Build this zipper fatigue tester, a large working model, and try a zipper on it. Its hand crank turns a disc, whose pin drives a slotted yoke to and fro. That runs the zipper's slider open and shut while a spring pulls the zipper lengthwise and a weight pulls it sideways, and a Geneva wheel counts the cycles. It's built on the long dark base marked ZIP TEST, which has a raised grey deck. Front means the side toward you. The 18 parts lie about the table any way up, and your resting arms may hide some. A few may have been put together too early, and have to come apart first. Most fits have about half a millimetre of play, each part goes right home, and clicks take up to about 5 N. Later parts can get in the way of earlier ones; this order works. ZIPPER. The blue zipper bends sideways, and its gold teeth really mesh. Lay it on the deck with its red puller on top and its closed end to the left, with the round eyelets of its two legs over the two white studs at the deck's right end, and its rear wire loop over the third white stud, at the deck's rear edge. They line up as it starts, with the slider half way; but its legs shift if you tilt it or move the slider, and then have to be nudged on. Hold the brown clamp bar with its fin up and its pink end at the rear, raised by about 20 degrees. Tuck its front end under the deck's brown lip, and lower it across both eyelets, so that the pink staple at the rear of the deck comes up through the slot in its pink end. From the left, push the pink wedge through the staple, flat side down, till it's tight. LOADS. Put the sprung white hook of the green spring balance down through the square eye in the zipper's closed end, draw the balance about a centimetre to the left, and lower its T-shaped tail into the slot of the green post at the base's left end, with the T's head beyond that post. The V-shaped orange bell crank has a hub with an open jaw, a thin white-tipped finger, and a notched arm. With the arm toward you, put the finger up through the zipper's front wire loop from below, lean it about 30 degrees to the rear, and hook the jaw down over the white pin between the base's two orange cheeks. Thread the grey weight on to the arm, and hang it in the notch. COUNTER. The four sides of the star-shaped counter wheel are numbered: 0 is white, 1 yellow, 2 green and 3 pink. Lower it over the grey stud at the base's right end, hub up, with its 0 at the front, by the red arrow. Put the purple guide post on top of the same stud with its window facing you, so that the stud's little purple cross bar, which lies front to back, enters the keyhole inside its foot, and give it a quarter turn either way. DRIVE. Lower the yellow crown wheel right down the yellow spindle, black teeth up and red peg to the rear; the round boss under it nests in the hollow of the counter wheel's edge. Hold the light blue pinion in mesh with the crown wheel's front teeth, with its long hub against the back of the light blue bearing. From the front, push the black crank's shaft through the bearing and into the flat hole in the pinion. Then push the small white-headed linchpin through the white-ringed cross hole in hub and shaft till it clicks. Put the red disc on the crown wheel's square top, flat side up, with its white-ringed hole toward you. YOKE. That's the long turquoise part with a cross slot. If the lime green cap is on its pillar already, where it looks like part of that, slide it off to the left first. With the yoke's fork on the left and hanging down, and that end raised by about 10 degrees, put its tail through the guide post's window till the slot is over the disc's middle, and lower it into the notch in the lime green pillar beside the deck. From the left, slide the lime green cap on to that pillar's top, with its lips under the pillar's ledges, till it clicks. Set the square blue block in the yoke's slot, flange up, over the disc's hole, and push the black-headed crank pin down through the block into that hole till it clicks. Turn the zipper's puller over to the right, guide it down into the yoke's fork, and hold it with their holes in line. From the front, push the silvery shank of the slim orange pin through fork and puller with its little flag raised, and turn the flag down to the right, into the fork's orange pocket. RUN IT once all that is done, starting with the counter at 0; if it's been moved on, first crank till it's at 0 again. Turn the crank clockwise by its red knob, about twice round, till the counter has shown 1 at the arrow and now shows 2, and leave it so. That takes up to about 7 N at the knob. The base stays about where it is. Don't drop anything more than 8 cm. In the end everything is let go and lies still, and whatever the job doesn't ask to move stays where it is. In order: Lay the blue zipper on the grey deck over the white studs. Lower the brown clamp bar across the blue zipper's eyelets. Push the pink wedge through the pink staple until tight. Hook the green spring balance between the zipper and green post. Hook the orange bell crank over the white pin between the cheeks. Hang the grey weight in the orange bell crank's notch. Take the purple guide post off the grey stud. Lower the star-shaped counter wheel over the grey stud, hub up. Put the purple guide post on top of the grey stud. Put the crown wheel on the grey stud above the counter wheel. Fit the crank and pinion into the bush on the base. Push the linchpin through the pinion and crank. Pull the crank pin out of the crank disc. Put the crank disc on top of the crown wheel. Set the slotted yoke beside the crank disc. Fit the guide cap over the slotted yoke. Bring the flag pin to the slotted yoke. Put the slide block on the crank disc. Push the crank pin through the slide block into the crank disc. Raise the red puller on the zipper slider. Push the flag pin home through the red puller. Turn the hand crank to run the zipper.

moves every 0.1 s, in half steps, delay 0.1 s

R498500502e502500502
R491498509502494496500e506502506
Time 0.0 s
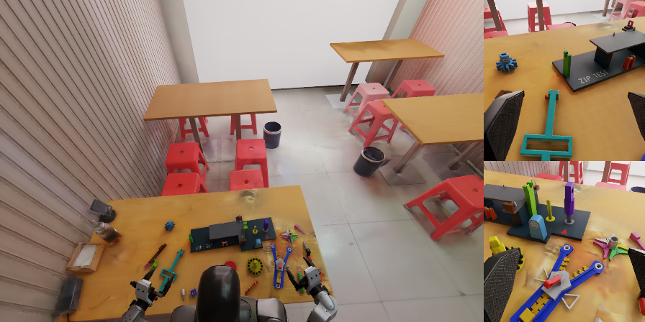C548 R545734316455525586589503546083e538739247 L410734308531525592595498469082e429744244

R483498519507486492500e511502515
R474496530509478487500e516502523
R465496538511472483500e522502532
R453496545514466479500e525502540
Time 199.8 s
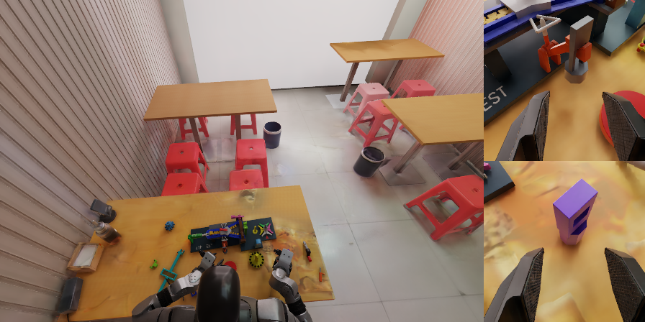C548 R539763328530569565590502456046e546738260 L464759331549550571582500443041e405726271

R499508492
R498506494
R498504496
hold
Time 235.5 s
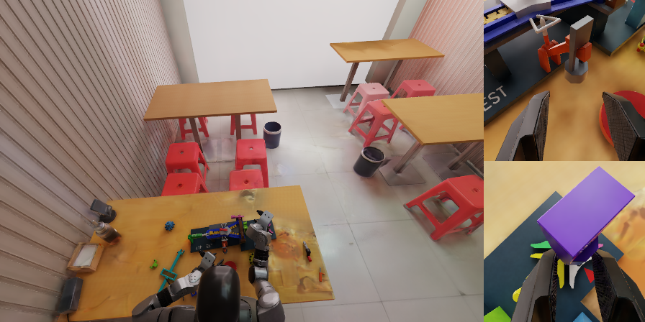C548 R519755366536577552580503440024e508735305 L464759331549550571582500443041e405726271

R490492503500494496490
R490492503500496496490
R490492503500496496490
R490492503500496496490
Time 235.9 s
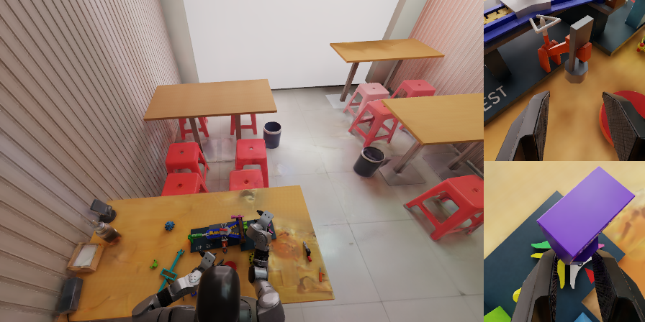C548 R519755366536577552580503441024e508735305 L464759331549550571582500443041e405726271

R492494503
R494494504
R496496504
R498498502
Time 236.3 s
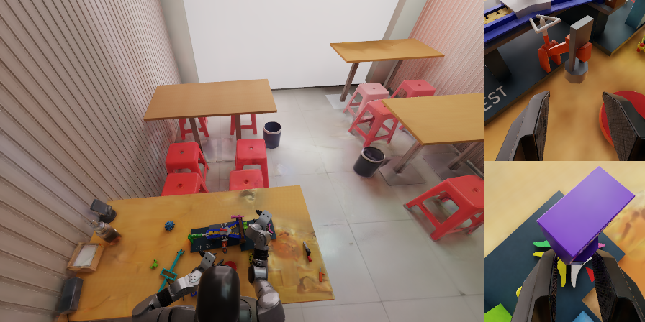C548 R518755366536577553581501442024e508735305 L464759331549550571582500443041e405726271

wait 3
R502500502502500500490
R502500502504500500490
R504502502504498498490
R506502502
R504502502504498498490e490502495
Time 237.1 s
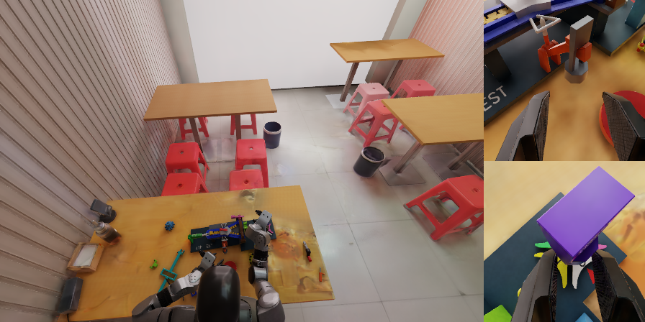C548 R518755366536576554582502443024e508735305 L464759331549550571582500443041e405726271

R504502502506500498490e486502495
R508502501
R508500501
hold
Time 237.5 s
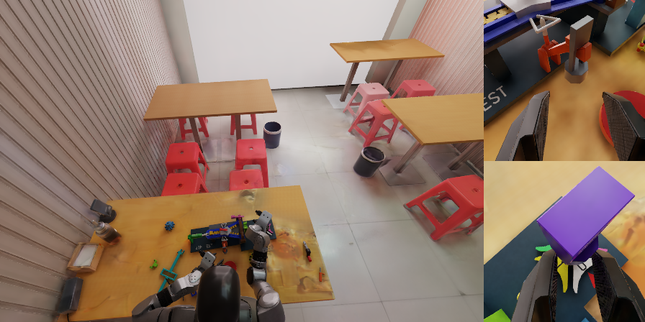C548 R519755367537574557582503443024e507736304 L464759331549550571582500443041e405726271

hold
R500504500
R500506500
R500508500
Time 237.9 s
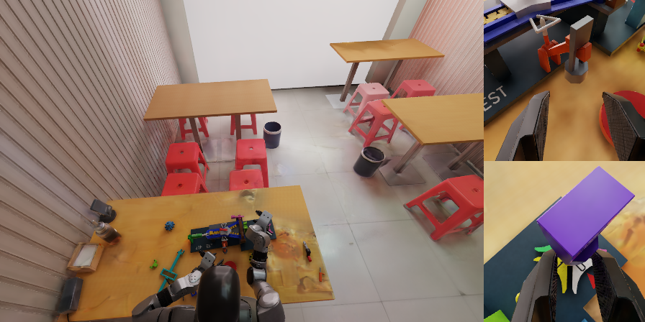C548 R519755367537574557582503443024e507736304 L464759331549550571582500443041e405726271

R500508500
R500508500
R500508500
R500508500
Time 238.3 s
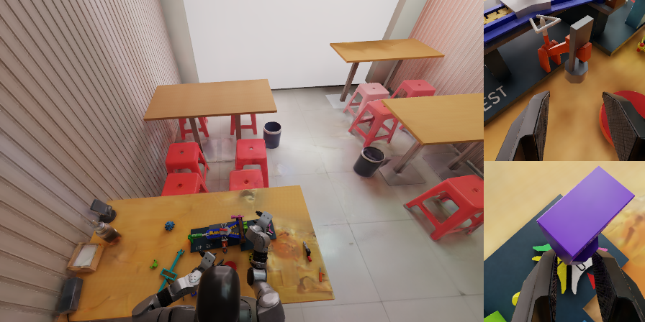C548 R519756367537574556582503443024e507737304 L464759331549550571582500443041e405726271

R500510500e492500497
R500510502e492500497
R502510500
R500510500
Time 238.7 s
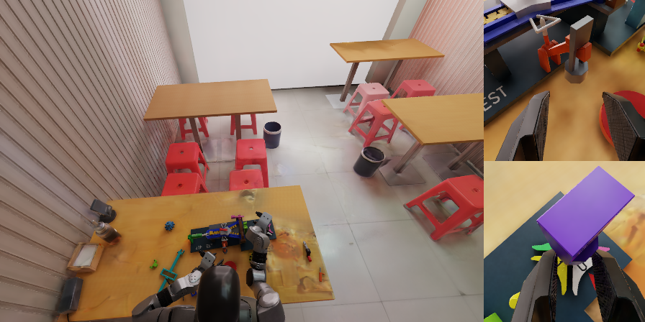C548 R519758367537574557582503443024e506737303 L464759331549550571582500443041e405726271

R500512500
R500514500
R500512500
R500512500
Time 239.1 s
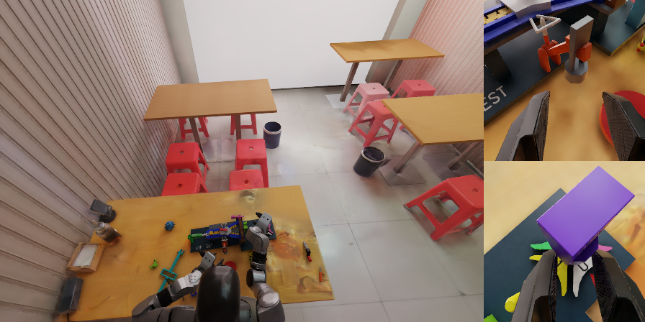C548 R519760367536574556582503443024e506737302 L464759331549550571582500443041e405726271

R500512500
R500510500
R500512500
R500516500
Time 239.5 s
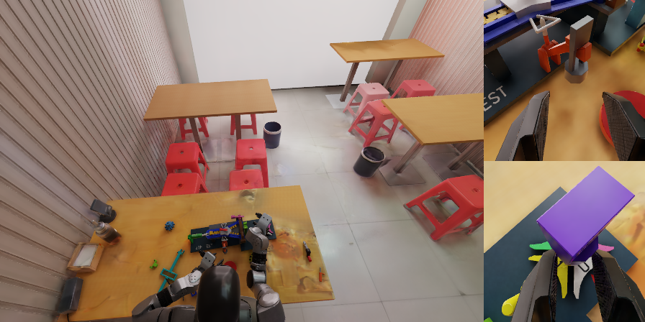C548 R519761367537573557582503443024e506738302 L464759331549550571582500443041e405726271

R500518500
R500500500500500500490
hold
R500502498
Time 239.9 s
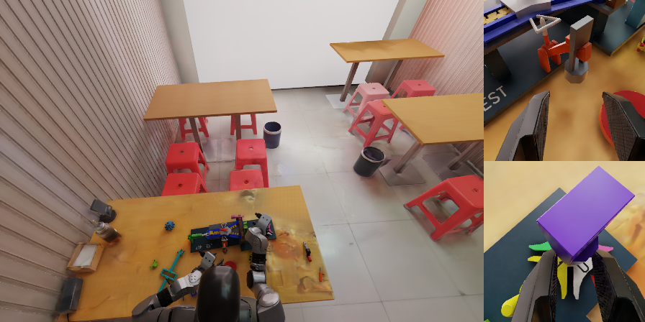C548 R519761367538573557582502442024e506738302 L464759331549550571582500443041e405726271

hold
hold
R498500498
R498496498
R500494500
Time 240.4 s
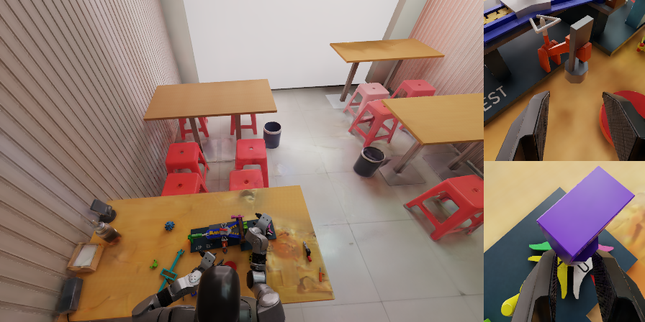C548 R519761367538573557582503442024e506738302 L464759331549550571582500443041e405726271

R498494500
R498494498498500500490
R498496498496498502490
R496498496494498504490
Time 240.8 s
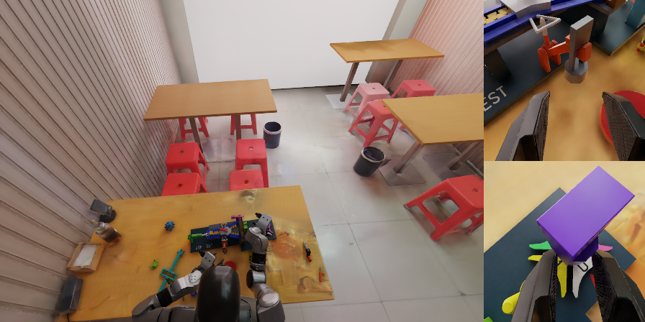C548 R519760367537573557582503443024e506738302 L464759331549550571582500443041e405726271

R496500494492498505490
R496500494494498504490
R496502494494498500490
R496504494
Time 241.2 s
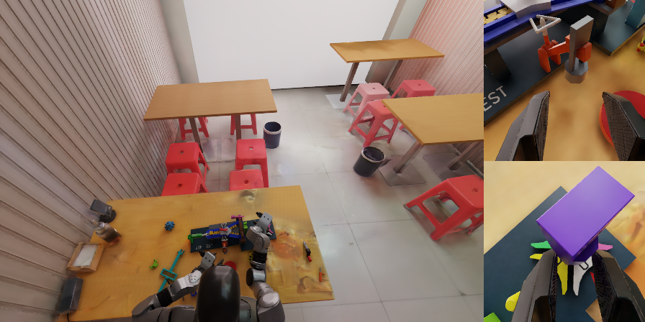C548 R519760367535575556582504443024e506737303 L464759331549550571582500443041e405726271

R500500500500500500490
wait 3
R500498500
R500496500
R500496500
R500494500
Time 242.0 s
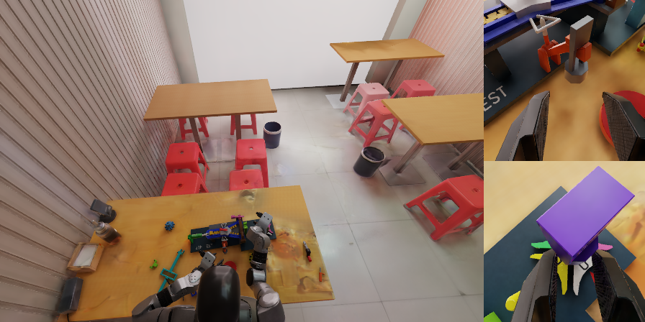C548 R519760367535576556582504443024e506737303 L464759331549550571582500443041e405726271

R500494500
R498494500
R500496500
hold
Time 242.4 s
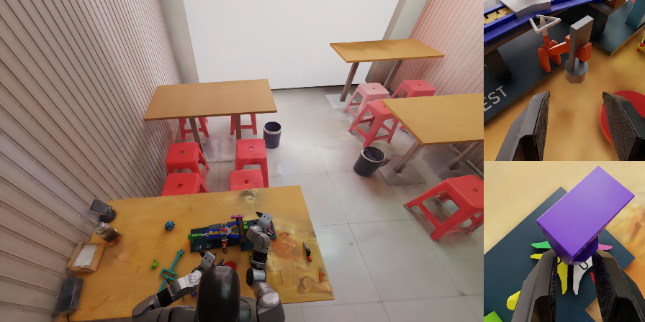C548 R519759367535576555582504443024e506737303 L464759331549550571582500443041e405726271

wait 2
R500498500502500496490
R500498500504502494490
R500498500507502490490
R500500502507502490490
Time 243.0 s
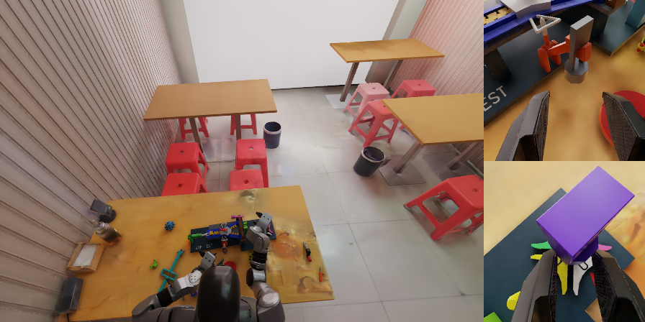C548 R519759367536574556582504443024e506737303 L464759331549550571582500443041e405726271

R498500502505500492490
R498500500
R498502502500500500490
R498502502500500504490
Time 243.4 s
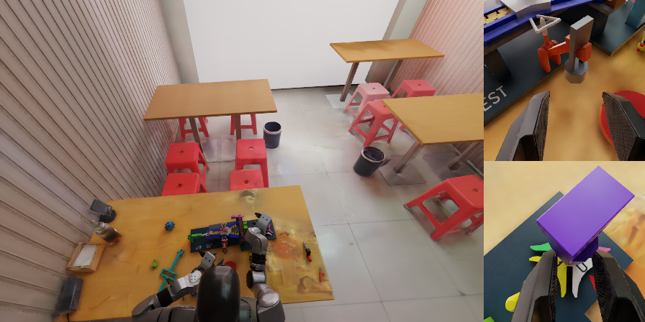C548 R519759367539572558582502443024e506738302 L464759331549550571582500443041e405726271

R500504502502500502490
R500504502
R502504500502500498490
R502504498
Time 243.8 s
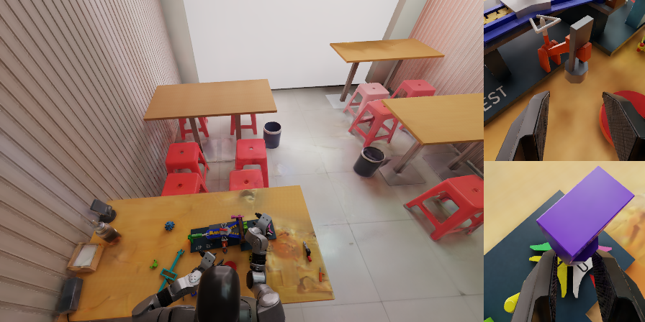C548 R519760367539572558582503442024e506738301 L464759331549550571582500443041e405726271

R500504498500500496490
R498504498496500496490
R498506500
R496508500496500502490
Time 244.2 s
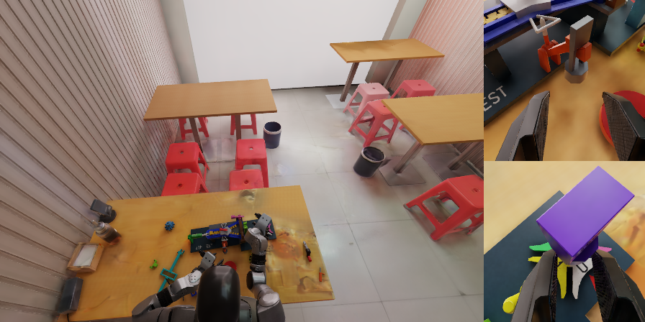C548 R519760367540571558582501442024e506739301 L464759331549550571582500443041e405726271

R498508500
R500508500500498502490
R500510500
R500514500
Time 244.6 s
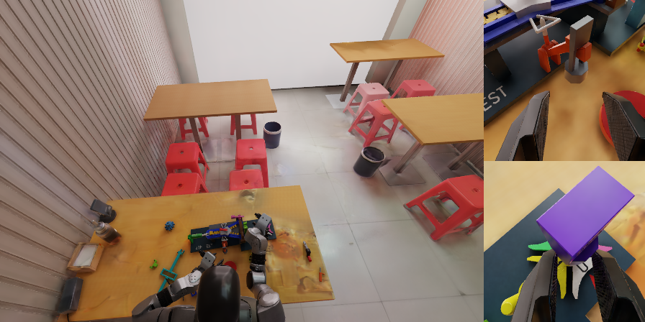C548 R519761367540572557582501442024e506738301 L464759331549550571582500443041e405726271

R500512500
R500512498
R498510496498500502490
R498508496
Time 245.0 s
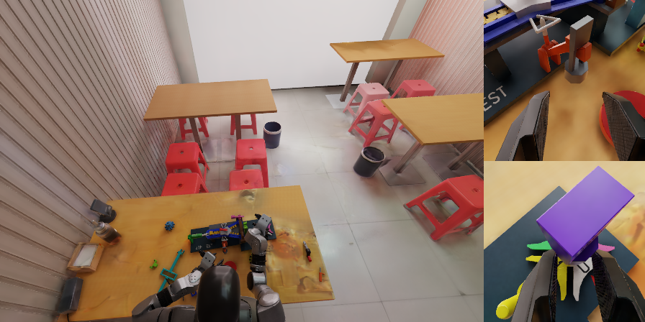C548 R519762367539572558582502442024e507739301 L464759331549550571582500443041e405726271

R500508496
R500508498
R498508498
R500508496
R500508496
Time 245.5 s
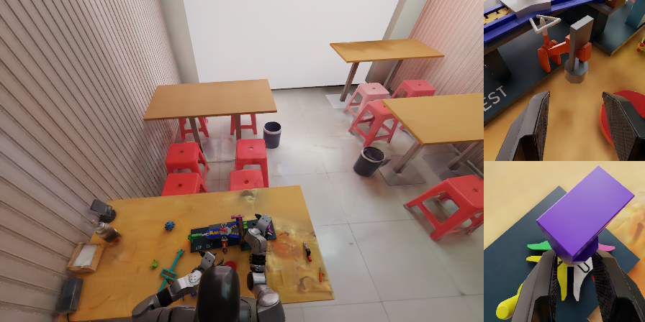C548 R519762367539572558581502442024e507739301 L464759331549550571582500443041e405726271

R498506498
R500506496
R500506496
R500506498496492500490
R500506498498484500490
R500506498498470500490
R500506496498462500490
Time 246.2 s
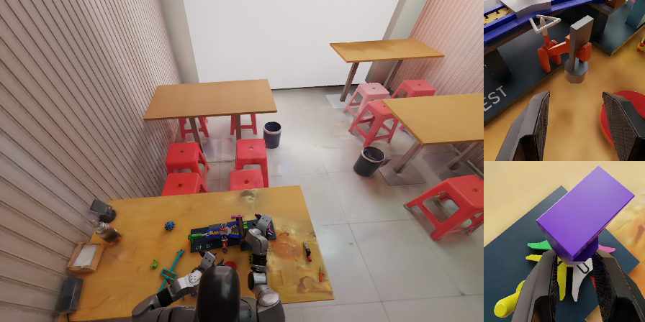C548 R519762367536572560585502447024e508739300 L464759331549550571582500443041e405726271

R498506496498456500490
R498506496498456500490
R498506496496456500490
R498506496496458500490
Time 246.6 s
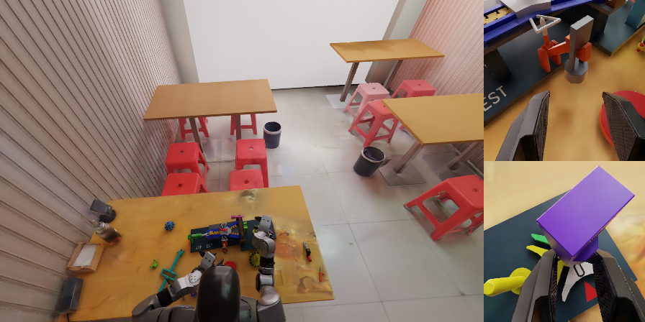C548 R519762367520571567595501470024e516741300 L464759331549550571582500443041e405726271

R498506496496458502490
R500506496498458502490e579484494
R498506496498458502490e581478492
R496506496498458502490
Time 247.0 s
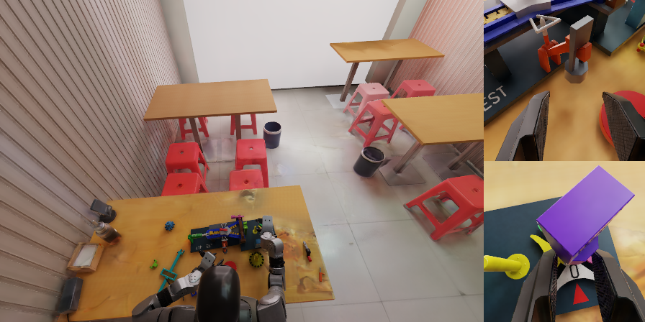C548 R519762366502572570600501497024e528739299 L464759331549550571582500443041e405726271

R496508496496458502490
R498508496496458502490
R500508496496460504490
R498508496496458504490
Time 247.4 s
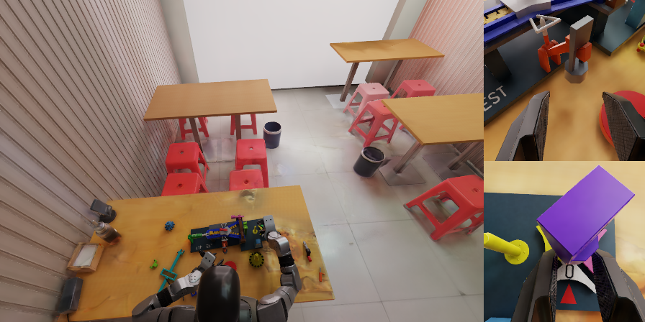C548 R520762366484572568597501523024e540733299 L464759331549550571582500443041e405726271

R498508496498458502490
R500508496498458502490
R500506498498460502490
R500506498496460502490
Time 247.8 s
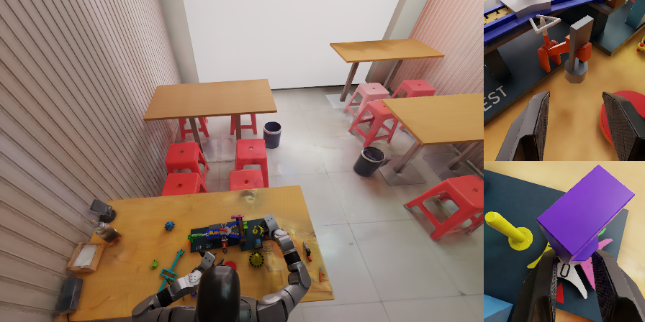C548 R520762366466572561588501547024e546726299 L464759331549550571582500443041e405726271

R500506498498460502490
R500506498498458502490
R500506498500458502490
R500508498500458502490
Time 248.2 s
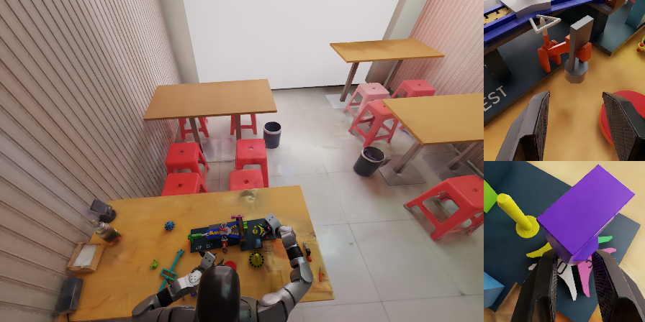C548 R520762366452572549573502568024e547721301 L464759331549550571582500443041e405726271

R500506498500466500490
R502506498498474500490
R500506498498486500490
R500506500
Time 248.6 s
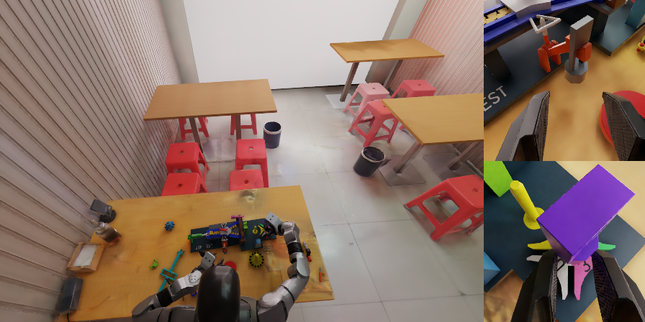C548 R521762366443572539558502582024e545719305 L464759331549550571582500443041e405726271

R498506498
R500504500
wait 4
R500500502
R502496502502500500490
R502496502
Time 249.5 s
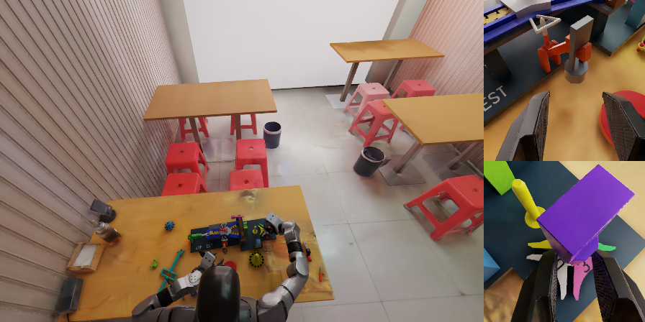C548 R521762366442572537556502583024e544719305 L464759331549550571582500443041e405726271

hold
R502498502500502500519
R502498502500502500519
R504492504502502502513
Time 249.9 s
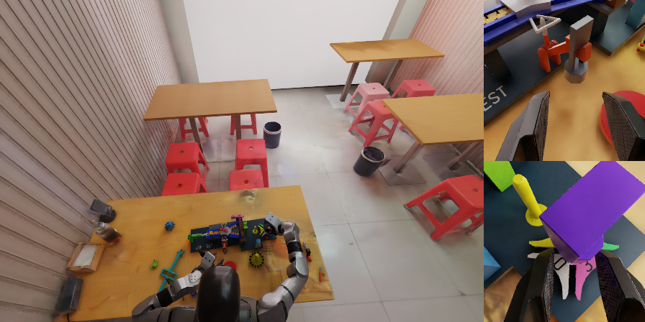C548 R520764365442573536556503583035e544719305 L464759331549550571582500443041e405726271

R505484510506502502500
R503486510
R504490506
R502492504
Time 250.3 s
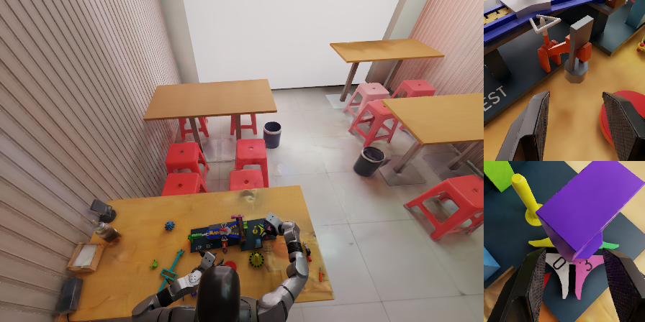C548 R521763366442573537556503583042e544719305 L464759331549550571582500443041e405726271

R504488500
R508486497
R517476489
R521470482
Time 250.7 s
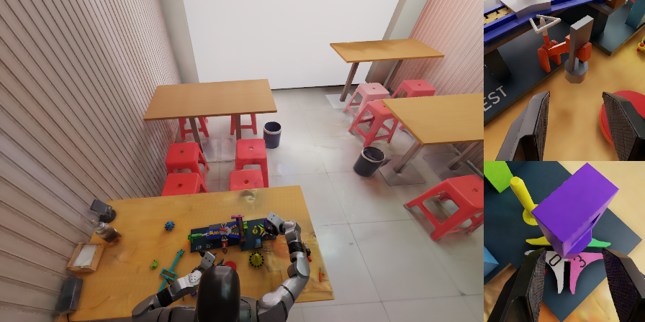C548 R523761366443573538556501583042e546718305 L464759331549550571582500443041e405726271

R522468480
R515470481
R507482488
R500492494
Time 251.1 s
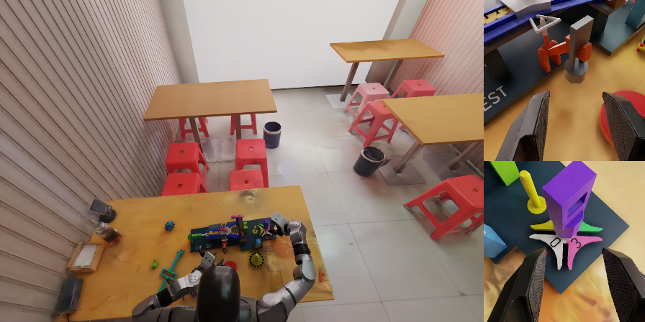C548 R527756363443573538556501583042e549716302 L464759331549550571582500443041e405726271

hold
hold
hold
R491512483504498506494
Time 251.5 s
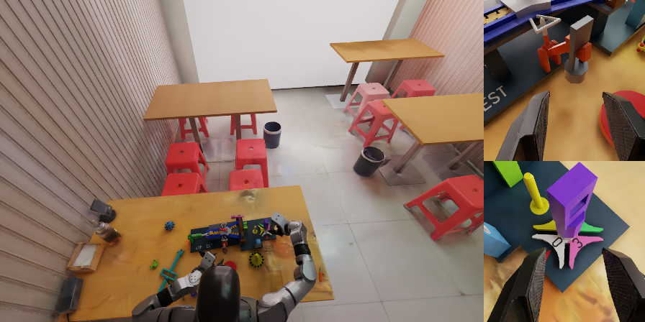C548 R527755363443573538556501583042e550716301 L464759331549550571582500443041e405726271

R484524471507498509494
R469524452513496515500
R460514441516498521500
R459500433518500523500
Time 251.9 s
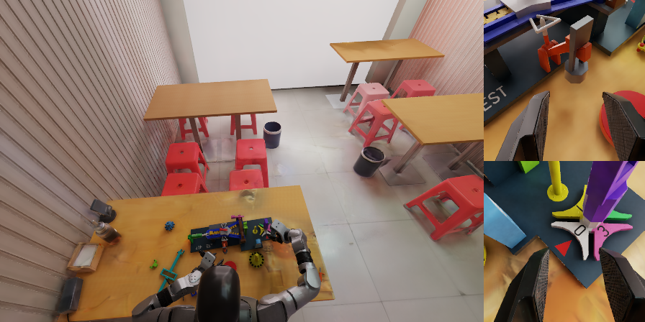C548 R525762354439569538556504583037e554719293 L464759331549550571582500443041e405726271

R461482433520502524500
R465466435521504520500
R467458437519506517500
R466450439517506515500
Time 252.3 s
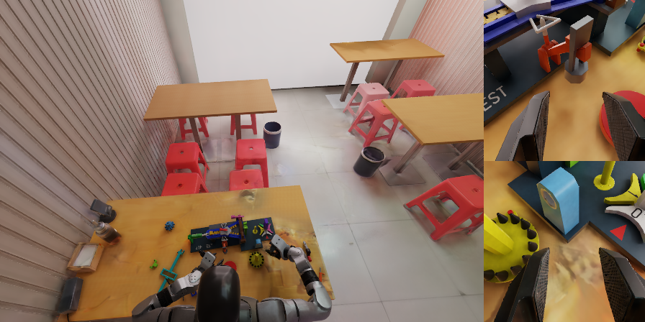C548 R520763340433559544558505581037e559719278 L464759331549550571582500443041e405726271

R468446440517506513500
R470446448515506511500
R469448454513504509500
R474456468510504507500e504462470
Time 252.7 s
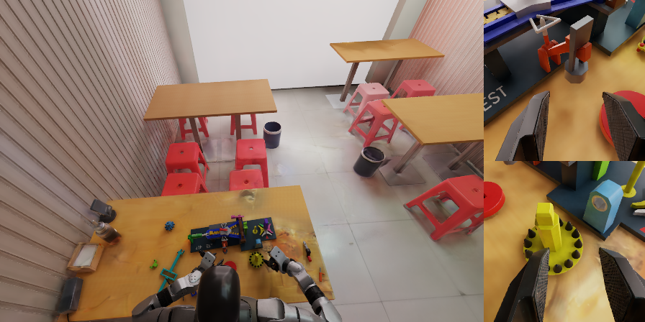C548 R516756328432553551562504579037e562713266 L464759331549550571582500443041e405726271

R482468477508502505500e501468480
R489480491506502504500
R494490498
hold
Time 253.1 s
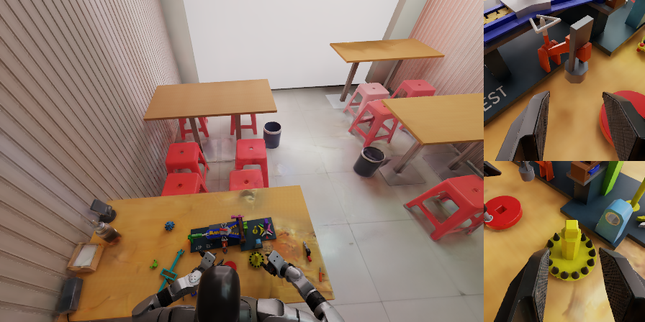C548 R513751324431549553562502578037e562708262 L464759331549550571582500443041e405726271

R500502496
R502504496
R502504496
R502502498
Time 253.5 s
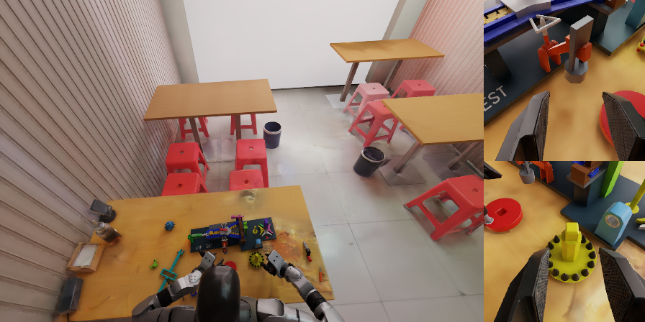C548 R513751324431549554562502578037e562708262 L464759331549550571582500443041e405726271

hold
hold
hold
hold
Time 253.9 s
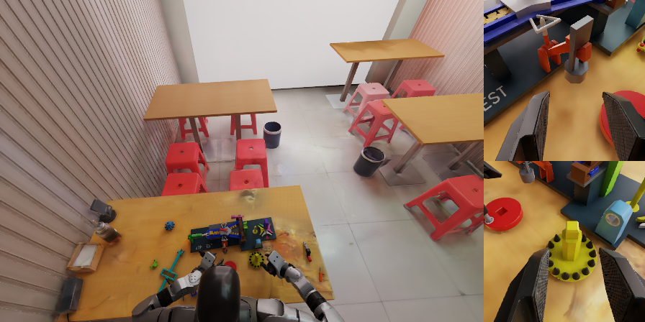C548 R513751324431549554563502578037e562708263 L464759331549550571582500443041e405726271

R491506507500500498490
R483512515500500498490
R475524518496498498494
R473534516494500498500
R477538512492500497500
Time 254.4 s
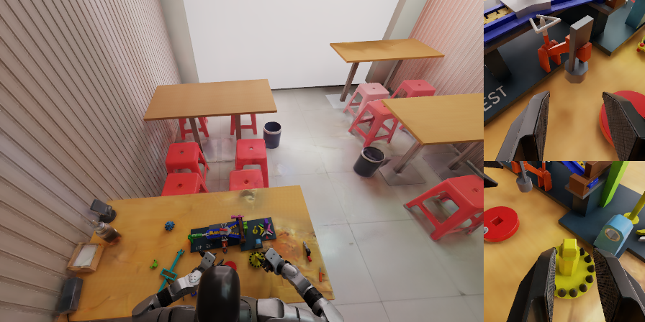C548 R509751328431547555562501578027e562711266 L464759331549550571582500443041e405726271

R479538508492500495500
R490528503494500496500
R496520498496500496500
R502512496
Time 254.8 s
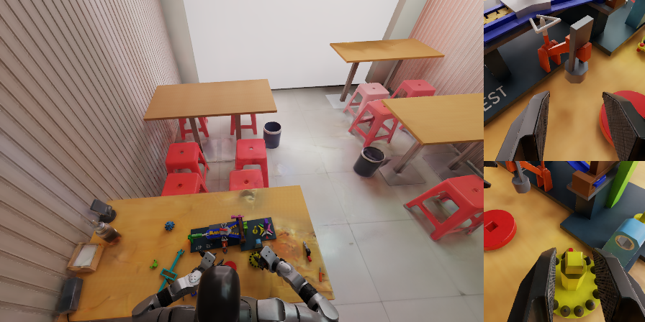C548 R505755330431548554562503578026e561716270 L464759331549550571582500443041e405726271

R502506498
R502504500500500496474
R502504500500500496474
R500504500498498498488
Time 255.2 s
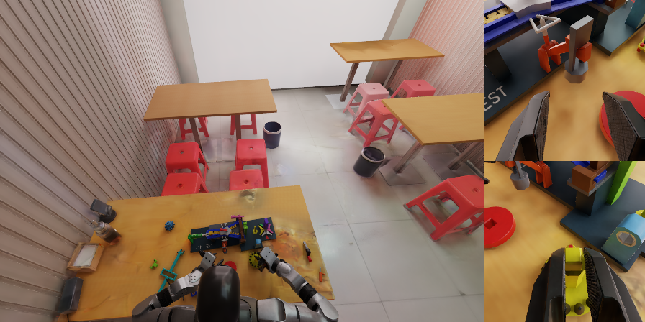C548 R506756330431548554563503578013e561717270 L464759331549550571582500443041e405726271

R500504498498498498488
R502504498498500498488
R502496498
R502488498
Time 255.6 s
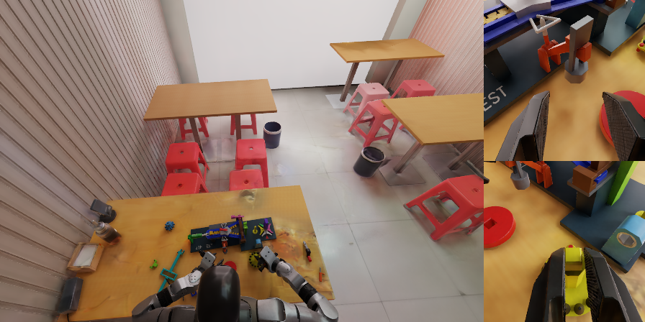C548 R505756330431549554562502578013e561716270 L464759331549550571582500443041e405726271

R500472500
R498456502
R494448504504500506490
R494452504504500506490
